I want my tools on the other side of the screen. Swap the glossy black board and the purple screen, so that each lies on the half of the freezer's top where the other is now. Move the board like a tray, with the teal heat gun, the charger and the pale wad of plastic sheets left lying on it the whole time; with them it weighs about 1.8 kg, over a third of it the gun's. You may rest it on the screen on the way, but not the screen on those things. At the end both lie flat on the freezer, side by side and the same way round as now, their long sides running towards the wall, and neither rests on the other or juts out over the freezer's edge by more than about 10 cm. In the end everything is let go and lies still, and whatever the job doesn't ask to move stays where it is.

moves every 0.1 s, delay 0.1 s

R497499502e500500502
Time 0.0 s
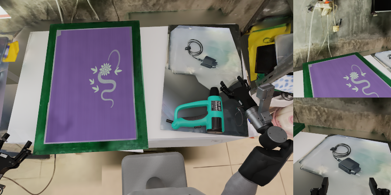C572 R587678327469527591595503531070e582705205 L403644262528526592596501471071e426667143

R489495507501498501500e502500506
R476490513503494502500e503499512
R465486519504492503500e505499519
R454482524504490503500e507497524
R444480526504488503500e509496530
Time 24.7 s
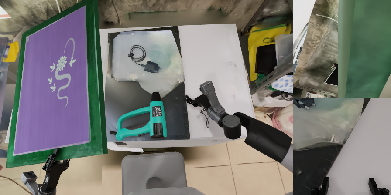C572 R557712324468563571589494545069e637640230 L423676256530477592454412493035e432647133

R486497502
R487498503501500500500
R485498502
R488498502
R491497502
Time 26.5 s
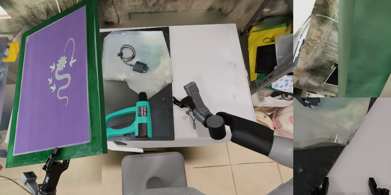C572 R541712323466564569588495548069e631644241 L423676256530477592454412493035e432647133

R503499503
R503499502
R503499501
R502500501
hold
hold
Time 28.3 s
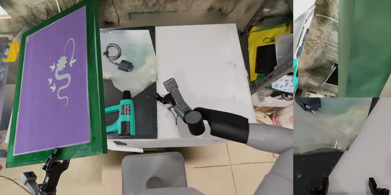C572 R521711327466563570587494549069e618649258 L423676256530477592454412493035e432647133

R456503497499496501500
R467503495499496501500
R469504496498497500500
R465504498
R456503498499497501500
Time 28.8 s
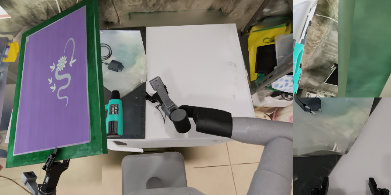C572 R506712329465563569586494550069e607653265 L423676256530477592454412493035e432647133

R468503496499497501500
R470504496499497500500
R467504498
R468503496499497500500
R499485493498497500500
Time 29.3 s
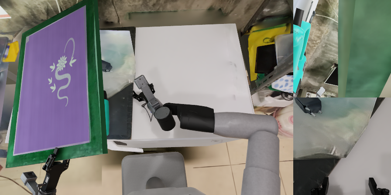C572 R491712330463563568585494552069e595655271 L423676256530477592454412493035e432647133

R528469493
R525472500
R509489501
R499500497
R499500498
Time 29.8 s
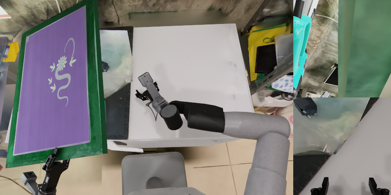C572 R497704329462564567584495553070e600651269 L423676256530477592454412493035e432647133

R499500498
R499500498
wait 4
R496497500500501503500e499502500
R485487500497503510500e496507500
R471473500494505519500e492512500
R461458502491508527500e487517501
R460448504488510532500e485521500
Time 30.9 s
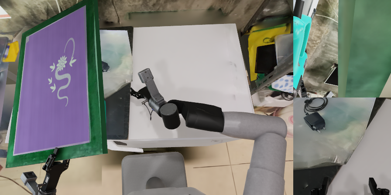C572 R489696328453559565586514549070e599654269 L423676256530477592454412493035e432647133

R464441508486512536500e483524498
R473439513483513538500e483526496
R484441517482513537500e483526495
R495447520483513534500e484524494
R502458519484512529500e486520494
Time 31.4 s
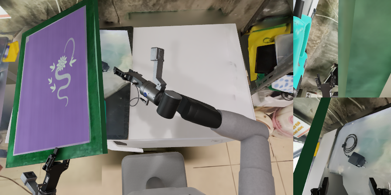C572 R475666334434540564564575519070e591665268 L423676256530477592454412493035e432647133

R506471517487509522500e489515495
R505484511492506513500e493510496
R503495505496503505500e497505498
hold
R500502501
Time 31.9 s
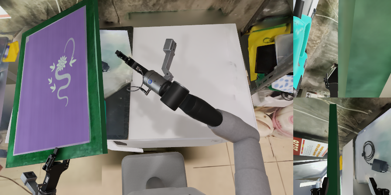C572 R477655339432531566542591501070e587670266 L423676256530477592454412493035e432647133

R500502501
R500502501
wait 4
R490500488
R481500476
R474499467
